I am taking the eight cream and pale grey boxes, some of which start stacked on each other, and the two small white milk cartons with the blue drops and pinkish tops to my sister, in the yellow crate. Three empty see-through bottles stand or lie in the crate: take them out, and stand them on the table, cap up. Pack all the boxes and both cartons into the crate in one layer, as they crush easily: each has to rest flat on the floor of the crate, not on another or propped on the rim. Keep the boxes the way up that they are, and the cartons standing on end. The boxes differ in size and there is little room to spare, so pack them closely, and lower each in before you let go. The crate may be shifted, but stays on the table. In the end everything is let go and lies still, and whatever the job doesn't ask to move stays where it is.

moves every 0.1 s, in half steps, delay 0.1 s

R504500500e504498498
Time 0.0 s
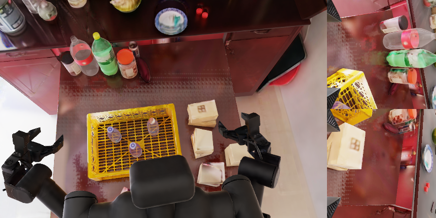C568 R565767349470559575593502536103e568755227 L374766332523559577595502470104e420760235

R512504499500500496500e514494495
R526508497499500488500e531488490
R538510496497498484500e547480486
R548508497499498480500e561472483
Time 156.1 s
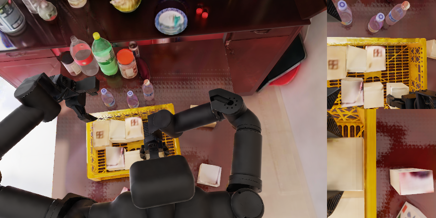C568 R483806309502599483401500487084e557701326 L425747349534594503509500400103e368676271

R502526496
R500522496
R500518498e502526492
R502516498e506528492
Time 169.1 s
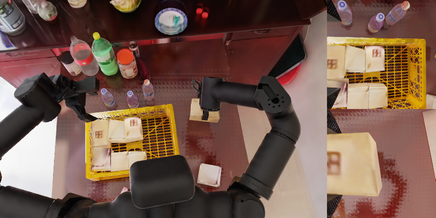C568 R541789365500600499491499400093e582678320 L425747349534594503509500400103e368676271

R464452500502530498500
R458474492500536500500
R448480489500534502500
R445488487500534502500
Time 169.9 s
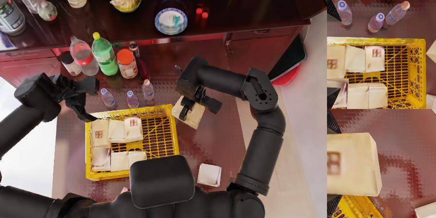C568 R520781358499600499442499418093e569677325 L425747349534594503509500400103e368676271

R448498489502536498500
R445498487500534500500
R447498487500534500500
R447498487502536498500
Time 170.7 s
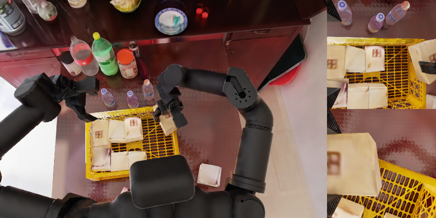C568 R496780352500600500408500461093e559676327 L425747349534594503509500400103e368676271

R471498488500514500500
R467498488500522500500
R463498484500520500500
R477498489500510500500e500516502
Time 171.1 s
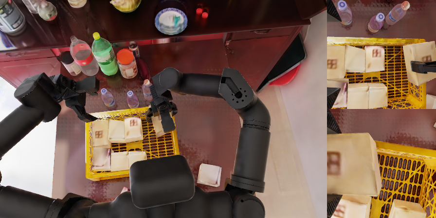C568 R490780350501600501404501474093e557677327 L425747349534594503509500400103e368676271

R478498491498508502500e502520502
R478500491498512502500
R480498493500512502500
R480498491500508502500
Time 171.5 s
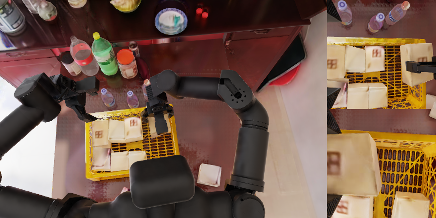C568 R486780349500600501402500481093e556679327 L425747349534594503509500400103e368676271

R484498491498506500500
R484498493498506500500
R486498497500506502500e502516500
R486498497500506500500e506518500
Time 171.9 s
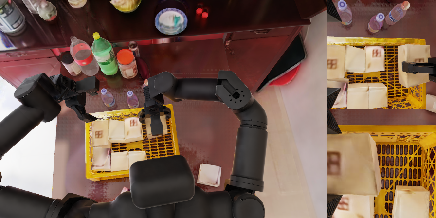C568 R484780348501600500401501485093e555680327 L425747349534594503509500400103e368676271

R488498493500506502500
R490498495
R496498498
hold
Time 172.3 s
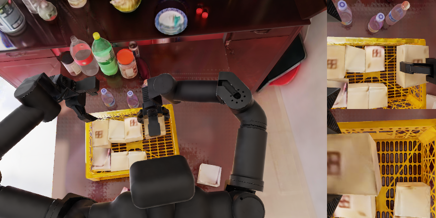C568 R483780347500600500401500488093e556682328 L425747349534594503509500400103e368676271

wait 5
R500528504
R499558510
R502576508
R502550502
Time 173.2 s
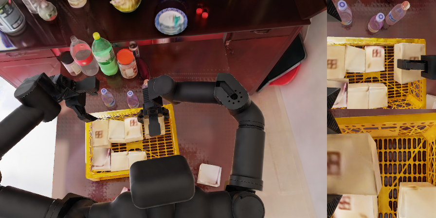C568 R482787349499600501401499488093e554686328 L425747349534594503509500400103e368676271

R502550498
R500564502e486554497
R502574496e486562495
R498552492
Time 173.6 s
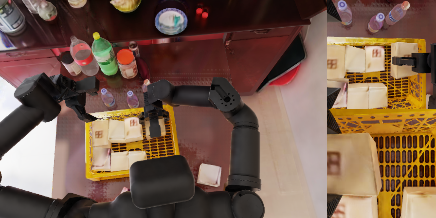C568 R482799351500600502401500488093e552693327 L425747349534594503509500400103e368676271

R496540492
R498540498
R502540494
R502532494e494534494
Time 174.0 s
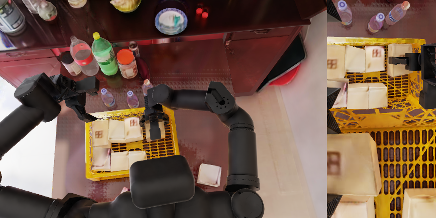C568 R482808350499600501401499488093e550700326 L425747349534594503509500400103e368676271

R502526496e496532494
R498520494
R498516498
R496512498
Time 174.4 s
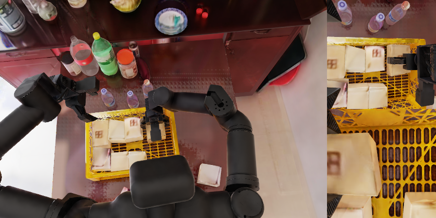C568 R482812350500600501401500488093e549704326 L425747349534594503509500400103e368676271

R498512498
R502514498e498524494
R502514496e500526492
R498512494
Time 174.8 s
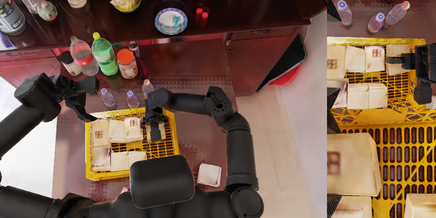C568 R482814350500600501401500488093e548706325 L425747349534594503509500400103e368676271

R500506496
R498502498
hold
hold
R498500498498500500514
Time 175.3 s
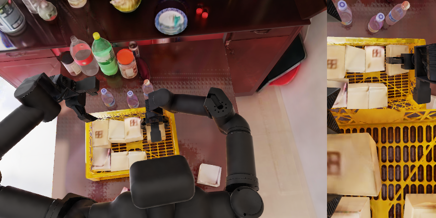C568 R482815350500600500401500488093e549708325 L425747349534594503509500400103e368676271

R498500498498500500506
hold
hold
hold
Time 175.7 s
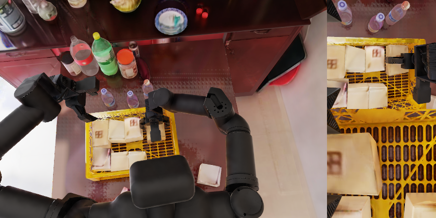C568 R482815350500600500401500488098e549708325 L425747349534594503509500400103e368676271

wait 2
R502484498
R502466500
R500422506
R500390506
R512386495504496502500
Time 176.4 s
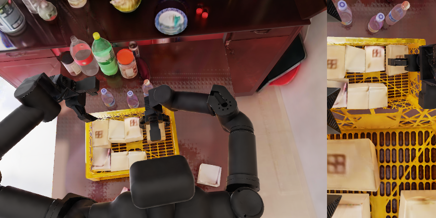C568 R483802348501600498401501488098e554702326 L425747349534594503509500400103e368676271

R527396481504494500500
R542432468500480498500
R546462462498466498500
R533486478498480498500
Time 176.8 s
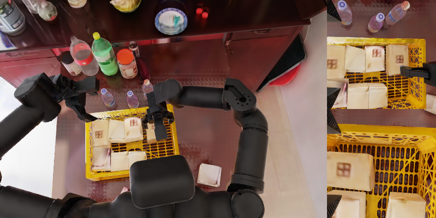C568 R490787342502600498404501474098e563694326 L425747349534594503509500400103e368676271

R533498476498484498500
R548506462498474498500
R550506461498476498500
R548506460496478498500
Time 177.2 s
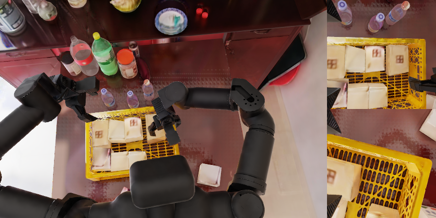C568 R497788336503600497408502461098e568692325 L425747349534594503509500400103e368676271

R550508455496474498500
R552510457498474498500
R552510457498474498500
R552510455496474498500
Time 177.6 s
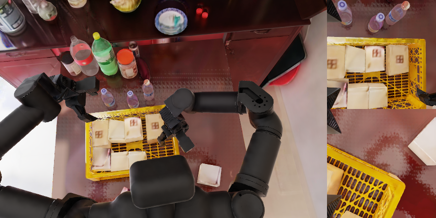C568 R507789327506600496417503444098e574691324 L425747349534594503509500400103e368676271

R550508457496476498500
R550508457498476498500
R553510453498474496500
R551510453496476496500
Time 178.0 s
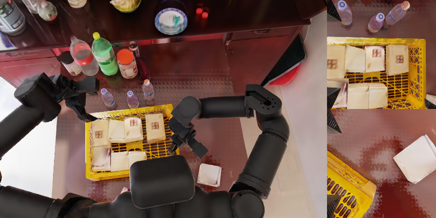C568 R519792317509600496431503428098e581692321 L425747349534594503509500400103e368676271

R551510453496476498500
R553510451496474498500
R551510453496474498500
R549510452496474498500
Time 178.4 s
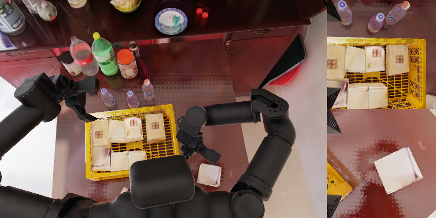C568 R529794308512599496446503416098e586693318 L425747349534594503509500400103e368676271

R553510449496474498500
R549510450494476498500
R549512450494476498500
R549512452496476498500
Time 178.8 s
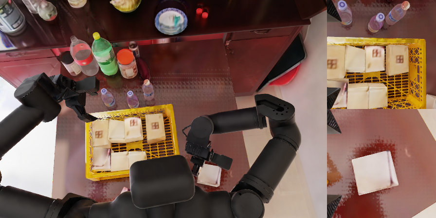C568 R538795300514599496461502408098e591694315 L425747349534594503509500400103e368676271

R544510454496478498500
R528506469496486498500
R517514479498492498500
R515524487500494500500
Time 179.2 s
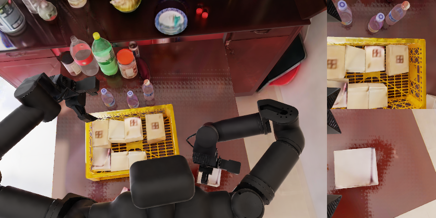C568 R546798293516599497474501404098e594697313 L425747349534594503509500400103e368676271

R513524483498494500500
R511518485
R509514488498496500500
R509512490
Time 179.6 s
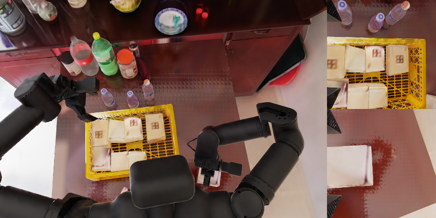C568 R548802291517599497477501403098e595699312 L425747349534594503509500400103e368676271

R506510492
R506510492498498500500
R506510492
R506510494500498500500
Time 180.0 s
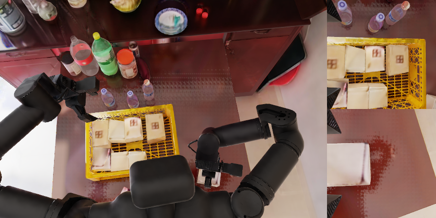C568 R549804290517599496479500402098e595701311 L425747349534594503509500400103e368676271

R504508494
R502504494e496496504
Re496494506
hold
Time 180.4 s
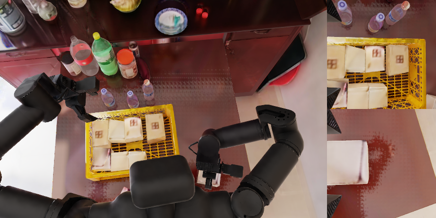C568 R549805289517599496479500402098e595701311 L425747349534594503509500400103e368676271

hold
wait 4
R502520502500498500504
R502536502500496500500
R504536496
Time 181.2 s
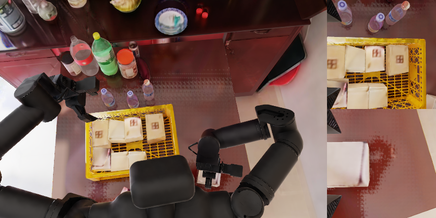C568 R549809290516599498481501402100e594702311 L425747349534594503509500400103e368676271

R504522496
R502518498
R500520498
R502520498
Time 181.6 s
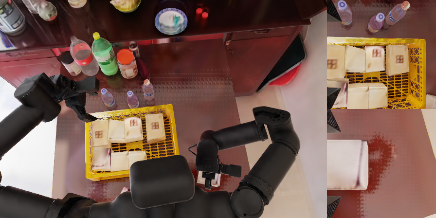C568 R549813290516599497481500402102e593705311 L425747349534594503509500400103e368676271

R502516498
R502512498
R502512498
R502512498
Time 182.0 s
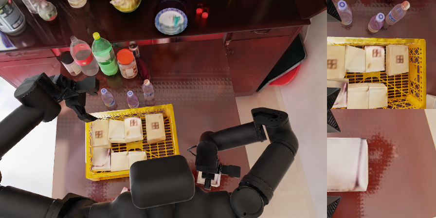C568 R549815290516599497481500402102e593706311 L425747349534594503509500400103e368676271

R502512498
R502510498
R500506498
hold
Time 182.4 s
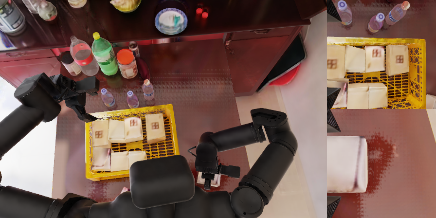C568 R549817290516599497481500402102e592707311 L425747349534594503509500400103e368676271

hold
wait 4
R502500500500498500494
R500500500500498500494
R500500500500500500487
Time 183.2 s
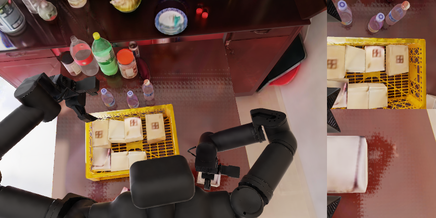C568 R550818290517599497481500402098e592708311 L425747349534594503509500400103e368676271

R500500498500500500487
R502500498500500500487
R502500498498500500487
R500500500498500500487
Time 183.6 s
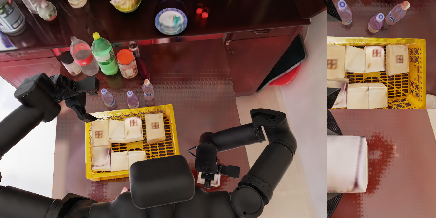C568 R549818290517599497482500402089e592708311 L425747349534594503509500400103e368676271

R500500500500500500494
R500500498500500500494
R500460498500500500494
R500420500500500500504
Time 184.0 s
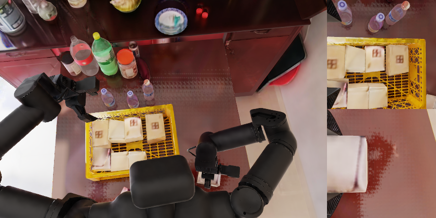C568 R550816289517598496481500402089e593706311 L425747349534594503509500400103e368676271

R498402508
R497402514
R497402512
R497402514
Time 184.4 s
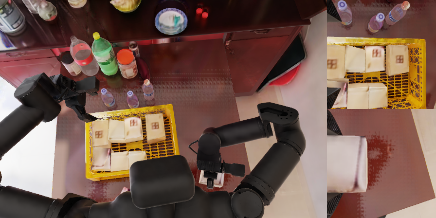C568 R550797288517598495481498402089e596696311 L425747349534594503509500400103e368676271

R499402512e508418498
R499402512e506414494
R499402512
R499402514
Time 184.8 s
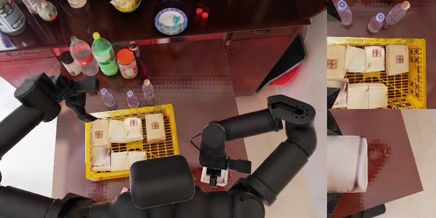C568 R550775288517598494481498402089e598680310 L425747349534594503509500400103e368676271

R499442514
R499482514506498500500
R500498504
hold
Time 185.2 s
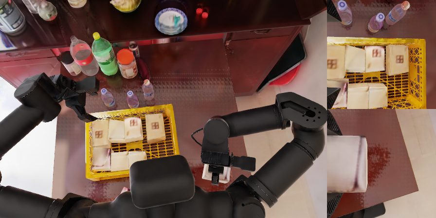C568 R549768290517598497481500402089e598673309 L425747349534594503509500400103e368676271

hold
hold
R496500500500502502500e500500500
R480502499498510502500e494500506
R460504502498520504500e483502513
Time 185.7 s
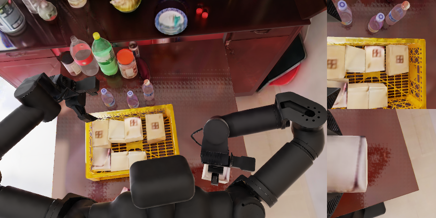C568 R548768290516599495478499402089e597673310 L425747349534594503509500400103e368676271

R442506507498528506500e475502521
R425508510498534506500e469504524
R411510517498542506500e460508530
R403512523496548504500e454510532
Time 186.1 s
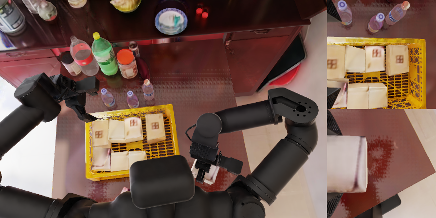C568 R532769291510599490454496412089e591674314 L425747349534594503509500400103e368676271

R398514531498550504500e450510533
R396516539500552502500e446512531
R398518541498554500500e444516529
R401520545498554498500e444518527
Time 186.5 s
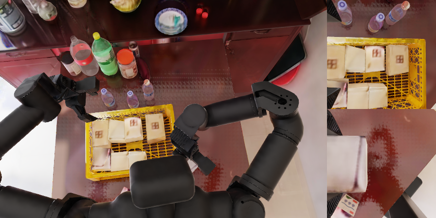C568 R511773298504599485423494437089e581676320 L425747349534594503509500400103e368676271

R411520545500554496500e445518523
R422520544500550496500e449516519
R432518540498544494500e451516517
R444516535498538494500e457516514
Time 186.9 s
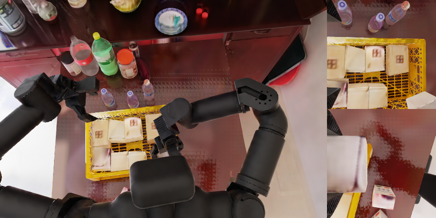C568 R496776307502599484406496466089e572679324 L425747349534594503509500400103e368676271

R456514528500532494500e465514510
R469510518500524496500e476510507
R479506511500512498500e486506503
R492502506e494502502
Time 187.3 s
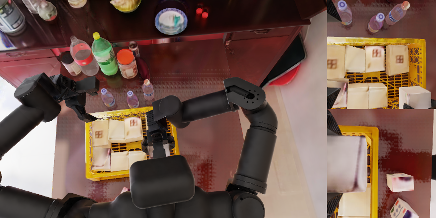C568 R488779312503599483401500488089e565681326 L425747349534594503509500400103e368676271

hold
hold
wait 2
R498528498
R500558496
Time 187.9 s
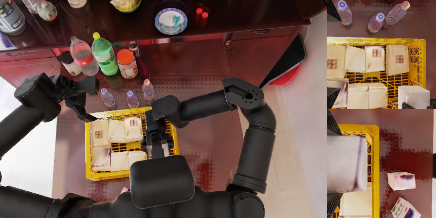C568 R487780312502599483401500488089e564682326 L425747349534594503509500400103e368676271

R507576490
R505550490
R502548492
R500562498
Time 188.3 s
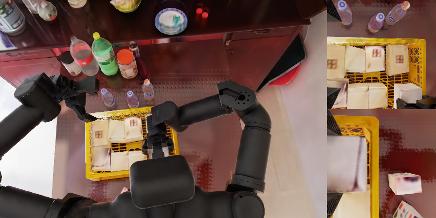C568 R488792311502599483401500488089e562688327 L425747349534594503509500400103e368676271

R504570494
R504550492
R502540494e498536496
R500540498e498536496
